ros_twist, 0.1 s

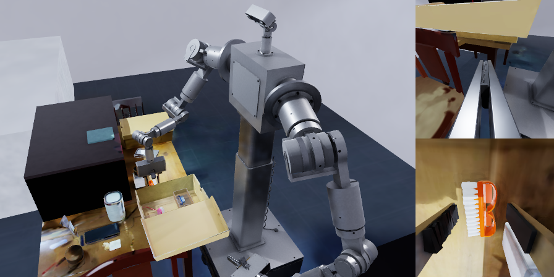R 489 -314 50, 0 0 -100, 100 2 0, 57. L 283 339 68, 36 -90 -24, -93 -37 0, 0. Base. Camera 699 1114 1333, -30 -77 -56, -93 37 0

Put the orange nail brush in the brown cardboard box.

right_twist: {linear: {x: -0.002, y: -0.003, z: -0.083}, angular: {x: 0.00, y: 0.00, z: 0.00}}
right_gripper: {position: 0.058}
left_twist: {linear: {x: 0.000, y: 0.000, z: 0.000}, angular: {x: 0.00, y: 0.00, z: 0.00}}
left_gripper: {position: 0.000}
cmd_vel: {linear: {x: 0.000, y: 0.000}, angular: {z: 0.00}}
